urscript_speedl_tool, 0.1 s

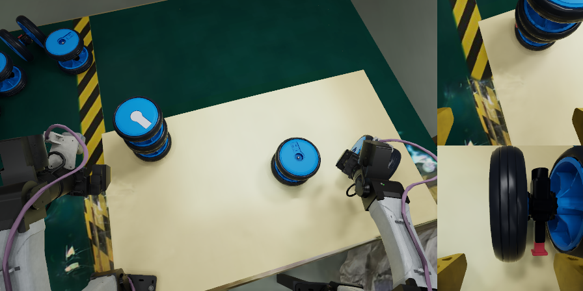R 426 819 248, 35 80 49, 83 -2 -56, 70. L -324 652 181, 2 89 46, 100 1 -5, 94. Camera 956, 0 93 36, 100 0 0

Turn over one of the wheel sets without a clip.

speedl(in_tool([0.005, -0.005, 0.103, 0.00, 0.00, 0.00]), a=5) # right
rq_move(69) # right
speedl(in_tool([0.000, 0.000, 0.000, 0.00, 0.00, 0.00]), a=5) # left
rq_move(0) # left
